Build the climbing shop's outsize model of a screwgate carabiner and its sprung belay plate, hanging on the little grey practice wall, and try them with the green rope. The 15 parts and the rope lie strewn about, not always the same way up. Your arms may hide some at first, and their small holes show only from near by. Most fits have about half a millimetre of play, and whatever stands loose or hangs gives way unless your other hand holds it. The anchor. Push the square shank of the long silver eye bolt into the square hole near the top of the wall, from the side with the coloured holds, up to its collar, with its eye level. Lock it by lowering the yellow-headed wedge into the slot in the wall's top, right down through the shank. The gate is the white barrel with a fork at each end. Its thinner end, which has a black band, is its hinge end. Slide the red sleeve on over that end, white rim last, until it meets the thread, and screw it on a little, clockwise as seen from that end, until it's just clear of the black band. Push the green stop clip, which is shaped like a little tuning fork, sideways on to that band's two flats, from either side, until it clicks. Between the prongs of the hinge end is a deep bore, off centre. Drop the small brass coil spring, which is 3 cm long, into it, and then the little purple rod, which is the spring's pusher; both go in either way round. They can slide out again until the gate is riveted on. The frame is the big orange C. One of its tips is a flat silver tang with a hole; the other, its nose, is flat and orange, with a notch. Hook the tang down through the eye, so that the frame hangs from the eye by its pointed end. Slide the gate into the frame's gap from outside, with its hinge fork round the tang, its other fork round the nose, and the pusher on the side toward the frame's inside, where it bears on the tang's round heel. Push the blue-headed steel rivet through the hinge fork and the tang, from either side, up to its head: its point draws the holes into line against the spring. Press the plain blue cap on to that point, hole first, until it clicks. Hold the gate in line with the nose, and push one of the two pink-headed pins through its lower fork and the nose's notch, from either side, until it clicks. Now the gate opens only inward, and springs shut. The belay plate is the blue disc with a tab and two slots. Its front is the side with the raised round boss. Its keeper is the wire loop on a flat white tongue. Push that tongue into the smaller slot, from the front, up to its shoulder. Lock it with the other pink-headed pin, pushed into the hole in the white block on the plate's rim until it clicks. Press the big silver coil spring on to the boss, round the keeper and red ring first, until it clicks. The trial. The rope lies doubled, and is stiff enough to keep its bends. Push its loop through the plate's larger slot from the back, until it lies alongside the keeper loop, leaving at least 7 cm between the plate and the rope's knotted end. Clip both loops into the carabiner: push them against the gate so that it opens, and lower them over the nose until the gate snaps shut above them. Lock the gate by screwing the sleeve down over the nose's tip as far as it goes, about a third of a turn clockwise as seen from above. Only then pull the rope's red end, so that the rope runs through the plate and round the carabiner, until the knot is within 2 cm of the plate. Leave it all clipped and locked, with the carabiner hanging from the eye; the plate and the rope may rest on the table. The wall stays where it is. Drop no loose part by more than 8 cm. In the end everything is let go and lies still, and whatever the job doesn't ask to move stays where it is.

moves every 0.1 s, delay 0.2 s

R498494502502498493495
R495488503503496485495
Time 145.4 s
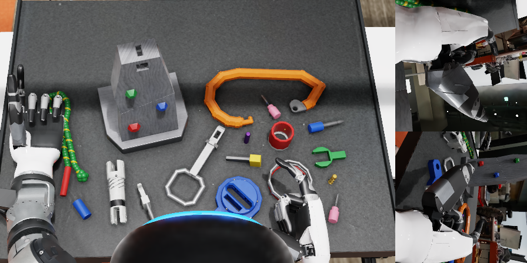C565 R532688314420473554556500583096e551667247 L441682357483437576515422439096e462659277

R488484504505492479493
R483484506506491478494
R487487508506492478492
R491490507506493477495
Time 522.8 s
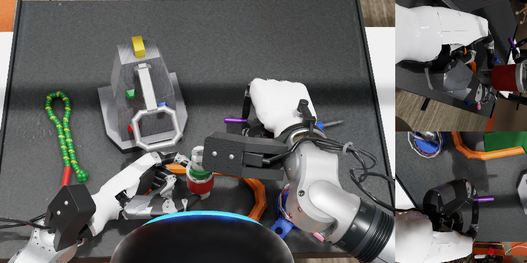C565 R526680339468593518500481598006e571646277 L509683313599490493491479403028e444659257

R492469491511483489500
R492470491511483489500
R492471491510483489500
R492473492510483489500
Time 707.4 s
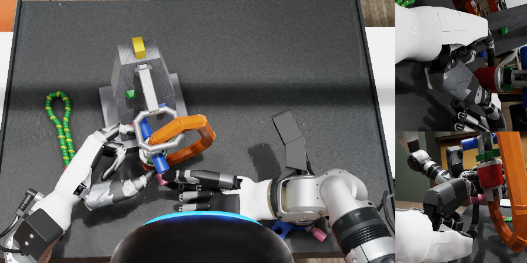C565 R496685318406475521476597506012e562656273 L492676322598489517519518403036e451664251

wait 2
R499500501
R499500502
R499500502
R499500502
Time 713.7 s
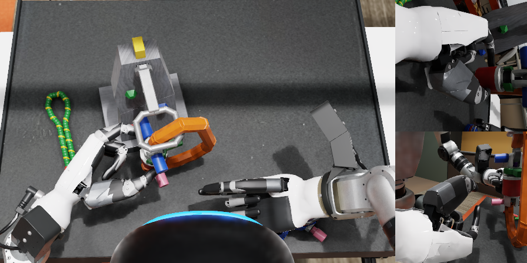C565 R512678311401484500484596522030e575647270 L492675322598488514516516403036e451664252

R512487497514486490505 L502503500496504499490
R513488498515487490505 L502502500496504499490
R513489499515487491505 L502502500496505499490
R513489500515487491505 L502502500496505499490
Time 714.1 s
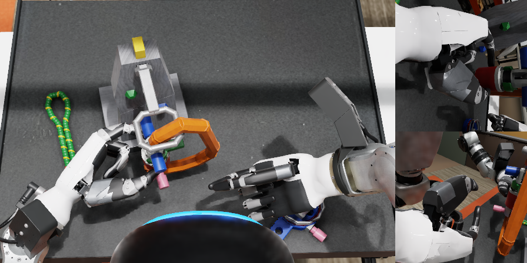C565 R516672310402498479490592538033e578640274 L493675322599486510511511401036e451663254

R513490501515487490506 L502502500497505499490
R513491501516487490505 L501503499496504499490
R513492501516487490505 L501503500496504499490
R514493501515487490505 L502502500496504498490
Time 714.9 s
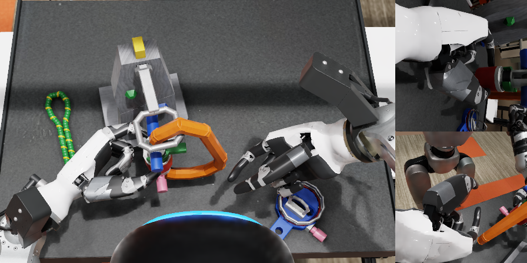C565 R521667309415525454489577562039e580629276 L494676322599483502503504400036e450663256

R511496504512492493505 L501501500497503499490
R511496504512491492500 L502501500497503499490
R511497504511492493500 L501502501498503499490
R509498504507496495500 L501502500
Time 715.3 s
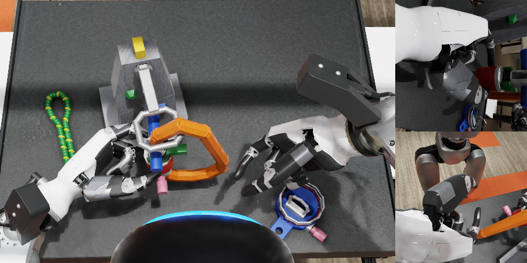C565 R523665309423537449486569571041e581627276 L494676322598482500500501400036e450663257

R506499504504500498500
R505498504503502499500
R505498505502502499500
R505497505
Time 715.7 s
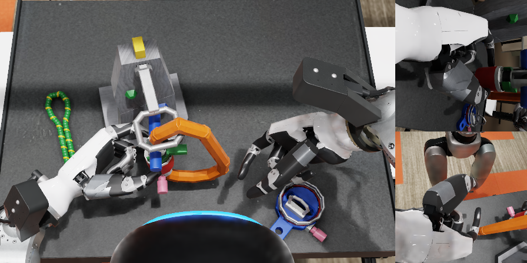C565 R524665309427542447485566573041e581626276 L494676322598481498498500400036e451663258

R504498505
R504498505
R504498506502502499500
R504498506502502499500
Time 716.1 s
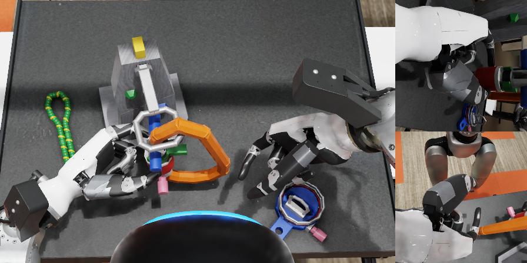C565 R524665309427542447485566573041e581626276 L494676322598481498498500400036e451663258

R504498506502503499500
R505498505501503499500
R504498505
R504498505
R504498505
R504498505
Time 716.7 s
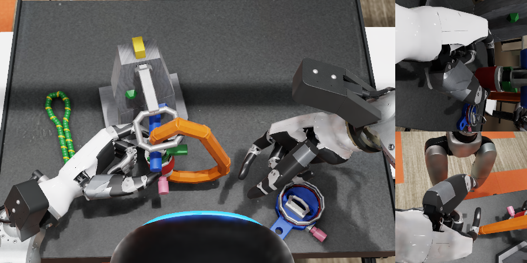C565 R525665309427543447485566574041e581625276 L494676322598481498498500400036e451663258

R504497505
R504498505
R504498505
R504498505
R504498505
R504498505
R504498505
R504498505
R504498505
R504498505
R507497505507497497500
R510497504512491494500
R511498502516487491506
R510499500516485490506
R510502499516485490506
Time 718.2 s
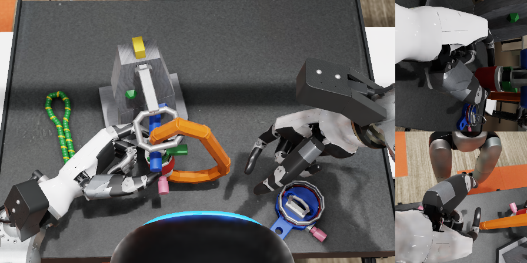C565 R527664310433552448483558579043e582624275 L494676322598481498498500400036e451663258

R510503500516485490505
R510504499516485491506
R511505499516486490505
R511506500516486490505
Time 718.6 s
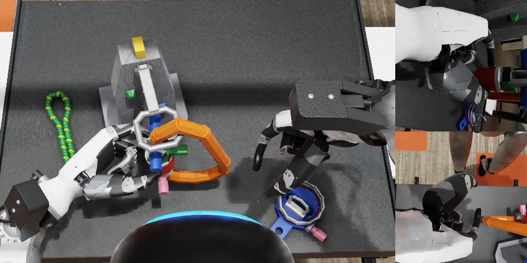C565 R531665310448568448474545585046e583621273 L494676322598481498498500400036e451663258

R510507500516485490500
R510509499515485491500
R511510499515485491500
R510511499516485490500
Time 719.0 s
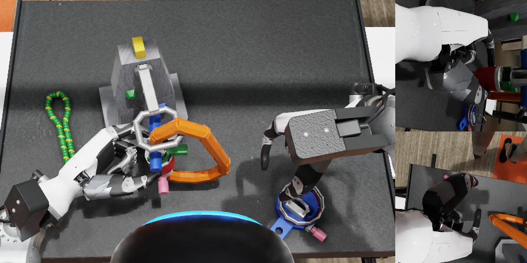C565 R534667310465582456464532588048e584620270 L494676322598481498498500400036e451663258

R510511499516485490500
R510512499516486490500
R510513499515486491500
R510515499515485491500
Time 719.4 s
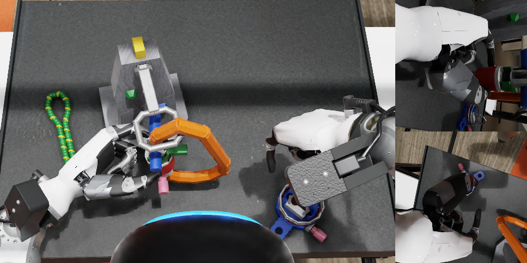C565 R538670310481593468452520585048e586618266 L494676322598481498498500400036e451663258

R509515499515485491500
R510517499515485490500
R510518498515485490500
R510521498515485490500
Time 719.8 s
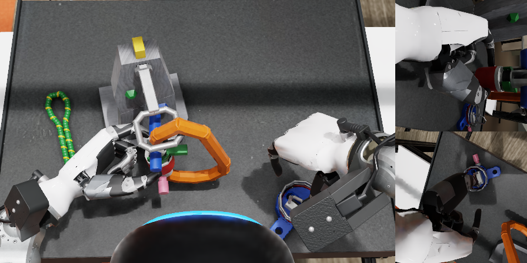C565 R541675310495599484440510579048e587617263 L494676322598481498498500400036e451663258

R509521498514486491500
R506515498510490494500
R506513497507493495500
R505513497505495496500
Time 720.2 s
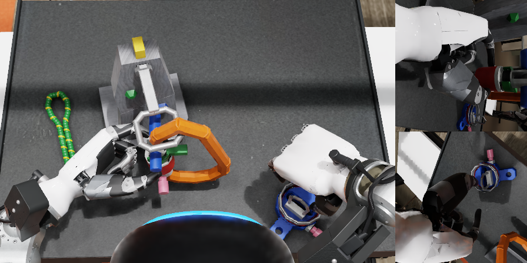C565 R544681311505600501428503570048e587617261 L494676322598481498498500400036e451663258

R504514497504496496500
R503512497503496497500
R502512496503496498500
R503512495503496498500
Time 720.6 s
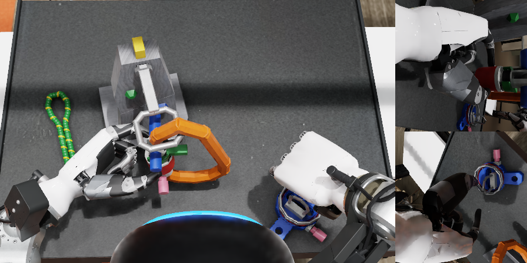C565 R546684311509599508425502566048e588618260 L494676322598481498498500400036e451663258

R503512496503497498500
R503509497502498498500
R502507497
R502505496
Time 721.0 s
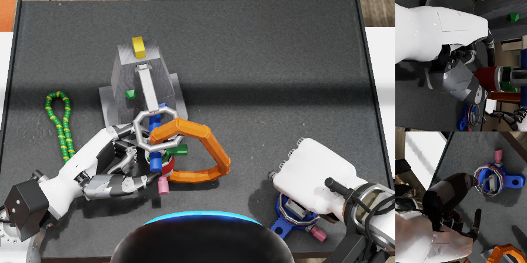C565 R546687311511599513422500563048e588619260 L494676322598481498498500400036e451663258

R501505496
R501505495
R501505495
R501504495
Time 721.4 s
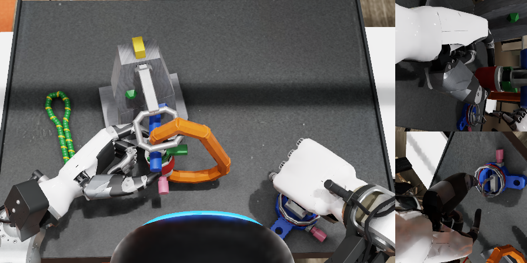C565 R546687311511598514422500562048e588619260 L494676322598481498498500400036e451663258

R501504496
R501504495
R501504495
R501504495
R501504495
R501504495
R501503496
R500502498
hold
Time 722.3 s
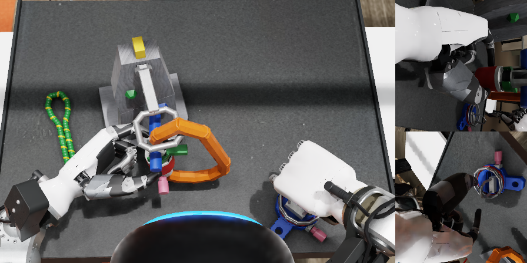C565 R546688310511599513422501563048e588620260 L494676322598481498498500400036e451663258

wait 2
R500506500 L500500500500500500514
R501512502500501500500 L500500500500500500512
R503516503 L500500500500500500515
R504516504500502499500 L500500500500500500507
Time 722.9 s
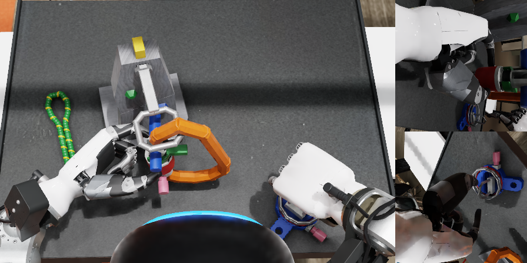C565 R546690310511599513422501563048e588621260 L494676322598481498498500400037e451663258

R504513503500502499496 L500500500500500500505
R503511502
R504510502 L489502501
R503510502 L479504501
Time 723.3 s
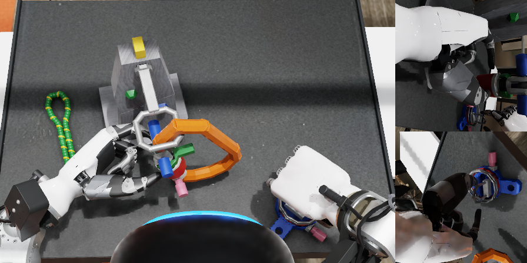C565 R546694311511599512423501564049e587625261 L494676322598481498498500400040e451663259

R502507501 L470504501500499501500
R501503500 L468503501501498502500
L476499496506500508500
L483496493511502513500
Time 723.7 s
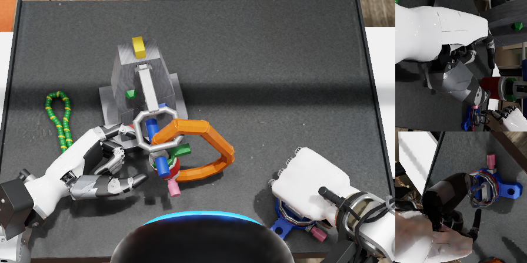C565 R547697312512598512424501564049e587627261 L487678321598483496496500400040e450661261

L488495491514504517500
L491496493515505517500
L491498495515505518500
L491500496515505518500
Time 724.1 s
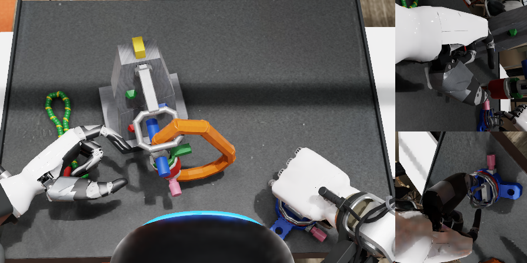C565 R547697312512598512423501564048e587627261 L482677319600501491491513401040e446659261

L489501497515504518500
L489501498515504518500
L488502499515504518500
L489502499515504518500
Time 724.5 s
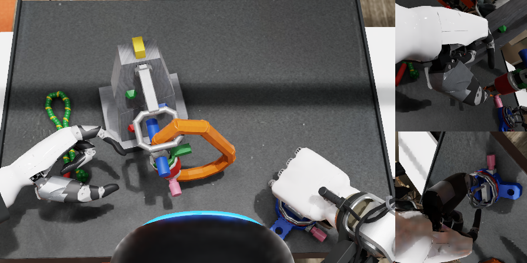C565 R547697312512598512423501564048e587627261 L480677317596524486480527406040e443656262

L489503500515503518496
L488503501515503518500
L490503501516504518500
L489503502515504518500
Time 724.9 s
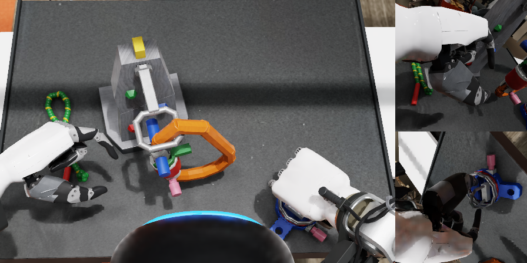C565 R547697312512598512423501564048e587627261 L477678317587547487468536413040e440653263

L489504503515504518500
L489503504516504518500
L489504504516505518500
L488504505516504518500
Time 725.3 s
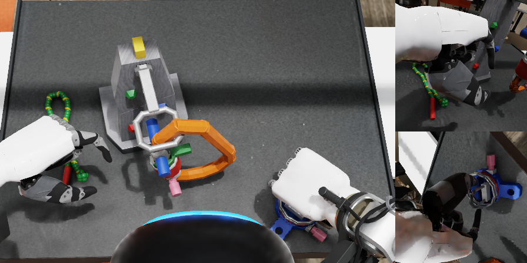C565 R547697312512598512423501564048e587627261 L474680317575566491454542422040e438651263

L488506505515504518500
L488505507516504518500
L488506507516504518500
L488507507515504517500
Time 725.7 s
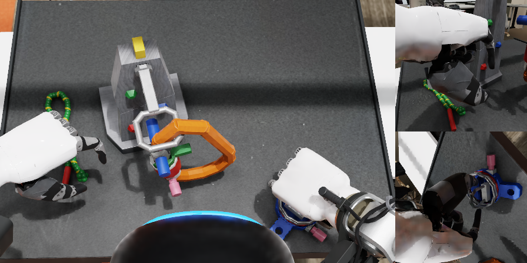C565 R547697312512598512423501564048e587627261 L471682319558582500439543433040e438650262

L488508508515504517500
L488508508515504518500
L488509509515504518500
L488509509516504518500
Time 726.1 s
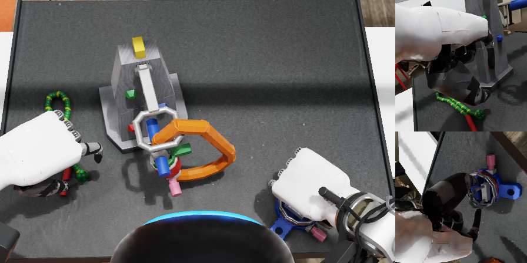C565 R547697312512598512423501564048e587627261 L468685320542590510428540444040e439651262

L488510511516503518500
L488510511516503518500
L489511513516504518500
L490512513515504518500
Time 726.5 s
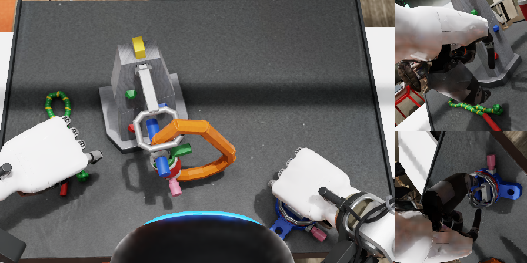C565 R547697312512598512423501564048e587627261 L465690323521594526416531456040e439653259

L490513513515504518500
L490513514516504518500e494496491
L490514514516505518500e494495493
L491513514514505516500
